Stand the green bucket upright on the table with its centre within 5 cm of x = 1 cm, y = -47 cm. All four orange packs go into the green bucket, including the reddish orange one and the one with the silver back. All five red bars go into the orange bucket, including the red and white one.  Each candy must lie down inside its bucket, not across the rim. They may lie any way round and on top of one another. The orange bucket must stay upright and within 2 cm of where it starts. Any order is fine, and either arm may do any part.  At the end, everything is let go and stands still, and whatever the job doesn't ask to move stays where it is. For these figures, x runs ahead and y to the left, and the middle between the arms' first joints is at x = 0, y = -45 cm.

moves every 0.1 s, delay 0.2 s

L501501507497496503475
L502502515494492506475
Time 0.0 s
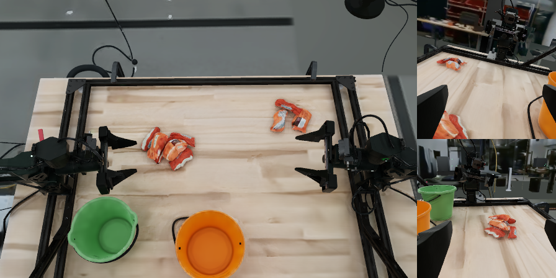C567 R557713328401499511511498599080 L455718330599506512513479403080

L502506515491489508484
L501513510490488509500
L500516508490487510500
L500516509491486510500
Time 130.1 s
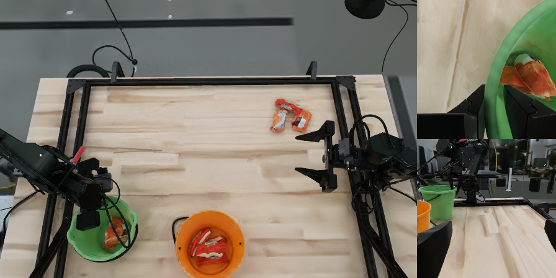C567 R557713328401498511511498599080 L432738304531595492517486402012

L500500500500500500489
L500488500
L500476500
L501481500
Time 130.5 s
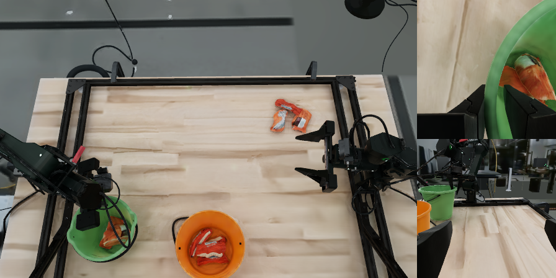C567 R557713328401498511511498599080 L432736304531595491516486402012

L501494500
hold
hold
hold
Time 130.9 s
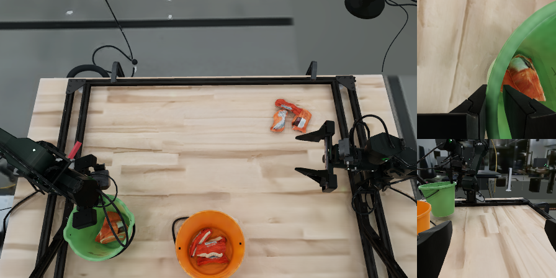C567 R557713328401498511511498599080 L432732304531595492516486402011

hold
L510499510
L520499521
L526498526
L517498516
L517498517
L521498522
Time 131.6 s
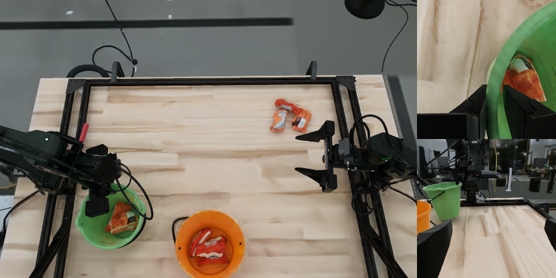C567 R557713328401498511511498599080 L440732312531595492516486402011

L526498527
L517498516
L517498516
L522499521
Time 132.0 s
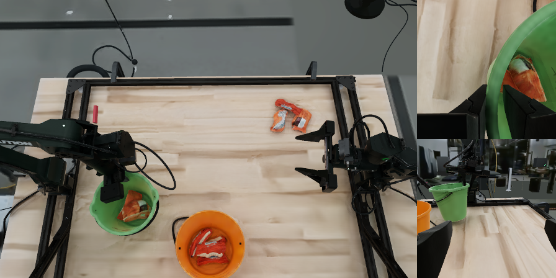C567 R557713328401498511511498599080 L448731321531595492516486402011

L527498526
L518498516
L518498515
L525498518
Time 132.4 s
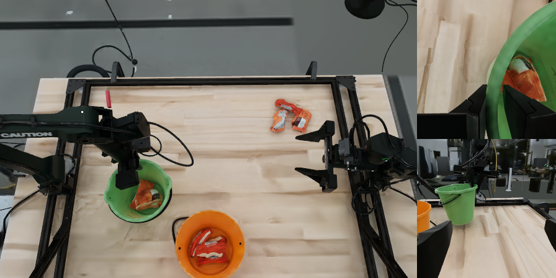C567 R557713328401498511511498599080 L456731328530595491516486402011

L530498523
L520499514
L521499511
L528498513
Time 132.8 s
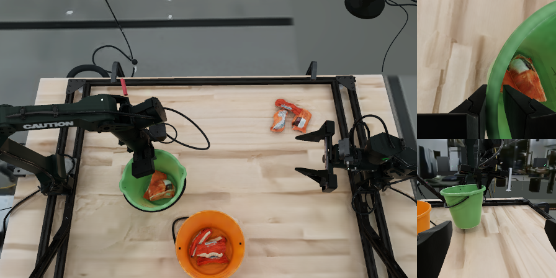C567 R557713328401498511511498599080 L465731336530595491517486402011

L533498517
L521499511
L523499507
L531499505
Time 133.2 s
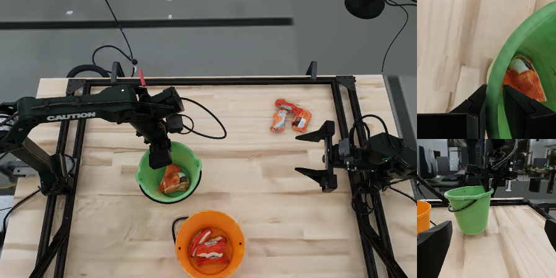C567 R557713328401498511511498599080 L476731341530595491517486403011

L537499506
L524499504
L523500502
L530501501
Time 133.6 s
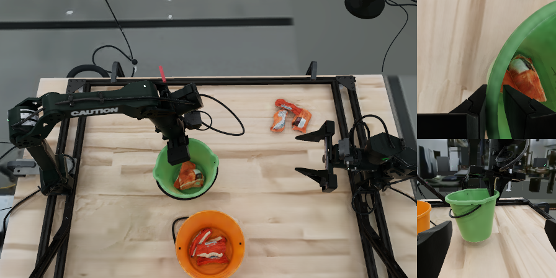C567 R557713328401498511511498599080 L487731343530595491516485402011

L534501500
L524501500
L518504500
L516507501
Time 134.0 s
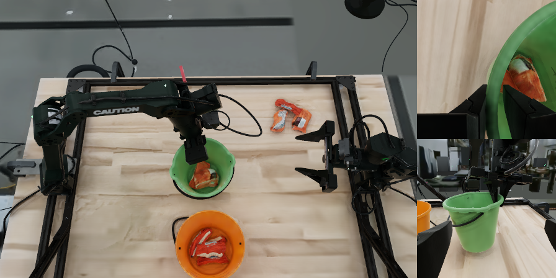C567 R557713328401498511511498599080 L498732343530595491516485402011

L514508501
L511507500
L509505500
L507504500
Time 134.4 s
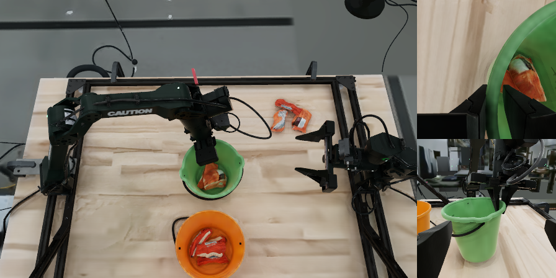C567 R557713328401498511511498599080 L503735343529595491516485402011

L506503500
L505503501
L505503501
L505503500
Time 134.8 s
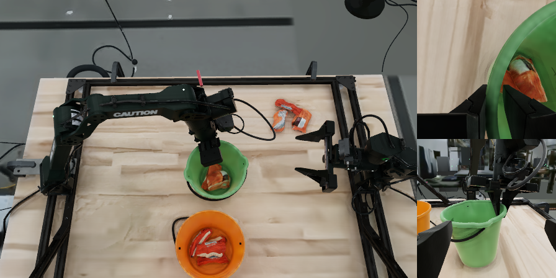C567 R557713328401498511511498599080 L506736343530595490516485402011

L505504500
L503503500
L501502501
L500502500
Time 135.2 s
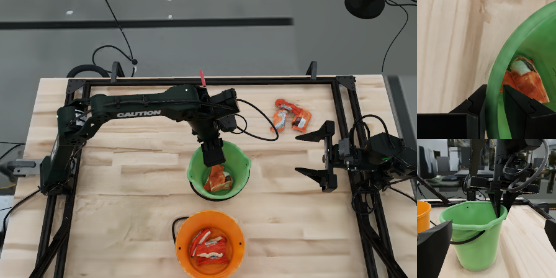C567 R557713328401498511511498599080 L508736343530595490516485402011

L500502500
L500502500
L500502500
L500502500
L500502500
L500502500
R501498512503496496479 L500503500500500501526
R501496523505492492479 L500502500500500501526
R501498522506489491487 L499487500501500501521
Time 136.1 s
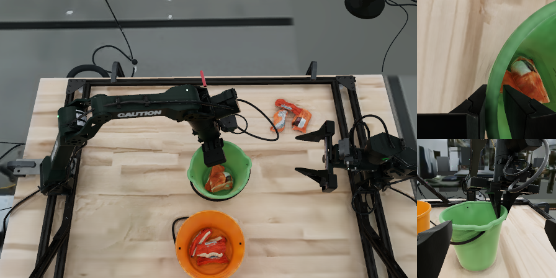C567 R557713330401500511511497599072 L508737343530595490516485402015

R501501517505490491500 L498469500500500500505
R501503515505491491500 L497461500
R501501509503494495500 L497477499
R500504509503494495500 L489482498
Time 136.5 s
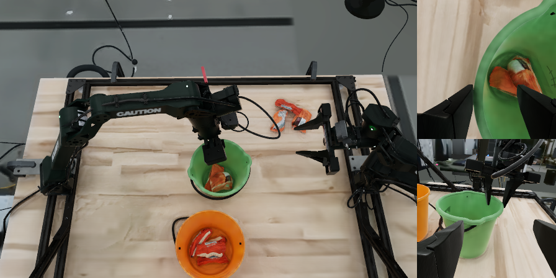C567 R558712338401513497496489599059 L507728343529595491516486402036

R500507512504493493500 L478481496
R501507514506491492500 L473476495
R501509512506491492500 L470481495
R501510513505492492500 L466489494
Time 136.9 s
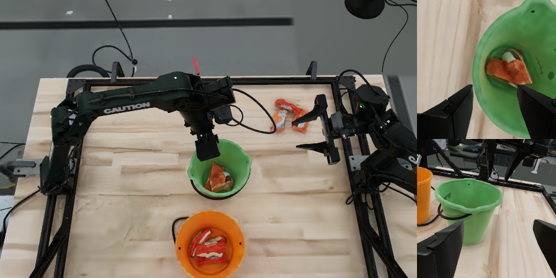C567 R558714343403521488485484598059 L501720341529595491516486402036

R501511512505491492500 L464492493
R501507508503494495500 L478495495
R501507507504494495500 L478495496
R500510510504494493500 L471494495
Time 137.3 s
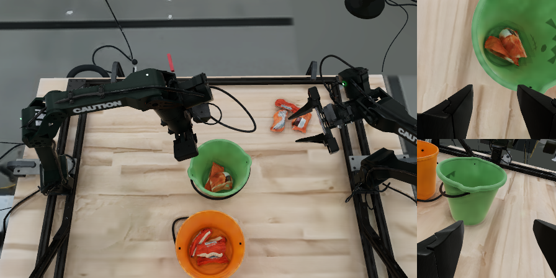C567 R558719347408532479472481594059 L488716339529595491517486403036

R501511512506492492500 L464492493
R501507507504495495500 L477494496
R501508507504494495500 L478495495
R500511509504493493500 L471494494
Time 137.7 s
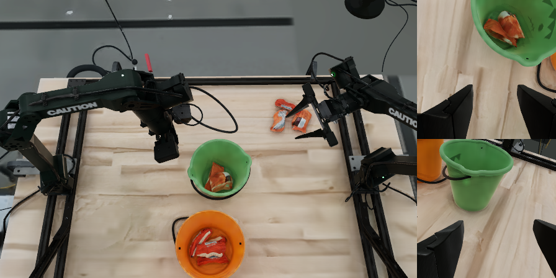C567 R559722351413542473462479590059 L477713337529595491517486402036

R501512511505491491500 L464492494
R501508507503495494500 L477495496
R501510509504493493500 L492498498
R501516514507489490500
